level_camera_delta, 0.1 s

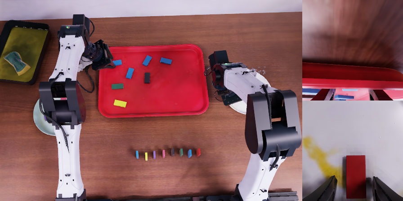R 312 883 368, 49 87 12, 22 1 -97, 36. L -154 885 507, 50 86 12, -23 -1 97, 36. Camera 902, 0 93 36, 100 0 0

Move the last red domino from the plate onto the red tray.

R501503496499500500487 L501504497499500500488
